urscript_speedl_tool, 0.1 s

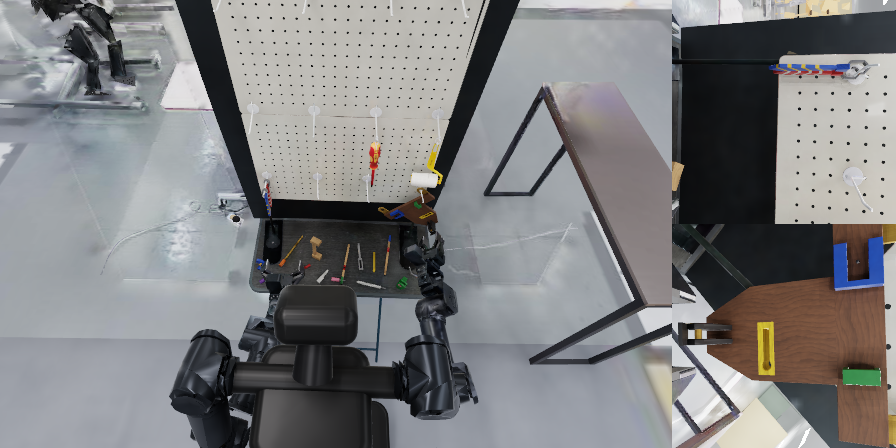R 362 1161 713, 20 14 97, 71 -71 -5, 49. L -173 1138 613, 5 5 100, 100 -2 -5, 107. Camera 1369, 0 83 55, 100 -1 0

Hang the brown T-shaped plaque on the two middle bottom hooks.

speedl(in_tool([0.007, -0.004, 0.002, 0.04, 0.01, -0.01]), a=5) # right
rq_move(141) # right
speedl(in_tool([0.000, 0.000, 0.000, 0.00, 0.00, 0.00]), a=5) # left
rq_move(0) # left
